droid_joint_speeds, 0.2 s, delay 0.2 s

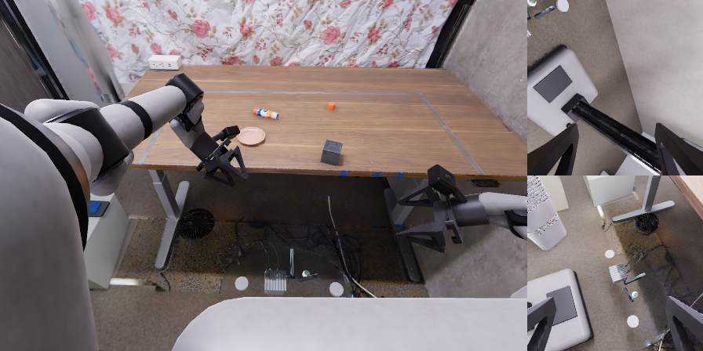R joints 43 58 47 -139 29 21 -72, 382 -235 101, 28 74 -61, 94 -35 0, 89. L joints -53 23 -45 -54 21 74 -85, 506 129 89, -31 -68 -66, -28 -60 75, 61. Torso joints 708. Base. Camera 63 61 561, 69 0 -72, 0 -100 0

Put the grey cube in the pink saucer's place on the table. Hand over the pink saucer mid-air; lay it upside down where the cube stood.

[0.00, 0.00, 0.00, 0.00, 0.00, 0.00, 0.00, 0.01, 0.00, 0.00, 0.00, 0.00, 0.00, 0.00, 0.00, 0.32, 0.000, 0.050, 0.007, 0.00]
